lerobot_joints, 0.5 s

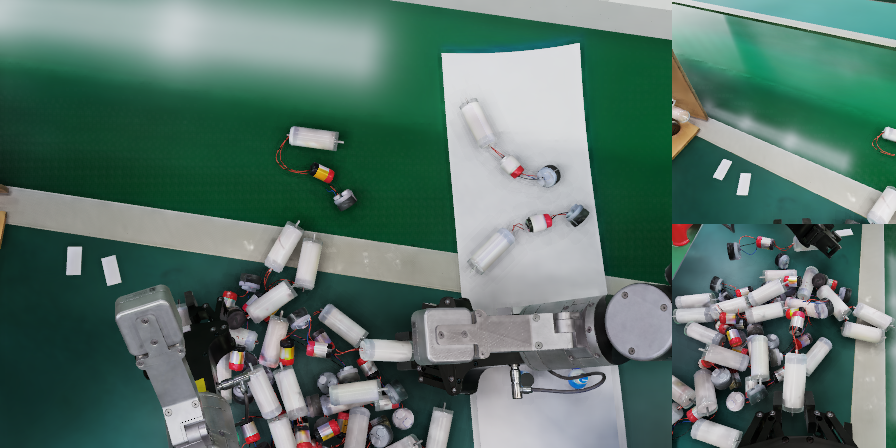R joints 12 54 -35 -116 18 32 47, 308 -66 64, 9 70 -70, 99 -13 0, 20. L joints 11 13 31 -123 -41 42 60, 387 150 63, 75 12 -65, 15 -99 0, 19. Camera 271 16 955, 19 -3 -98, -18 -98 0
{"right_j1.pos": 12.1, "right_j2.pos": 53.8, "right_j3.pos": -35.4, "right_j4.pos": -116.2, "right_j5.pos": 17.6, "right_j6.pos": 32.3, "right_j7.pos": 47.4, "right_grip.pos": 29, "left_j1.pos": 11.1, "left_j2.pos": 12.6, "left_j3.pos": 30.8, "left_j4.pos": -123.2, "left_j5.pos": -40.8, "left_j6.pos": 42.2, "left_j7.pos": 59.9, "left_grip.pos": 28}

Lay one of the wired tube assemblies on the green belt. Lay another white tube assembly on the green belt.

{"right_j1.pos": 8.4, "right_j2.pos": 43.8, "right_j3.pos": -28.3, "right_j4.pos": -114.4, "right_j5.pos": 21.4, "right_j6.pos": 47.1, "right_j7.pos": 28.7, "right_grip.pos": 0, "left_j1.pos": -7.9, "left_j2.pos": 3.2, "left_j3.pos": 23.5, "left_j4.pos": -102.0, "left_j5.pos": -42.6, "left_j6.pos": 42.3, "left_j7.pos": 60.9, "left_grip.pos": 0}
